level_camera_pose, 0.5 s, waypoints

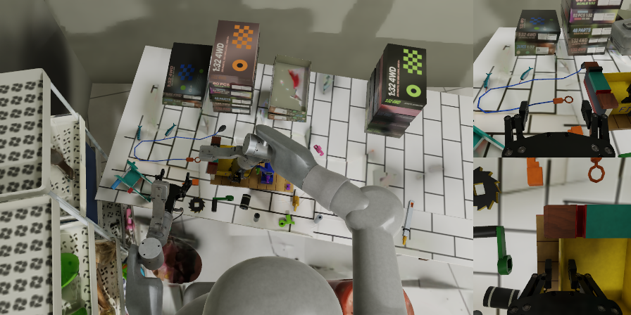R 3 1195 433, -31 95 5, 10 -2 99, 21. L -168 1111 394, 14 27 95, 99 0 -15, 69. Camera 1236, 1 93 38, 100 -2 0
R501799358469595505510498599021 L458778348514527595599500485069

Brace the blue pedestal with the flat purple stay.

R502790358469595505510498599022
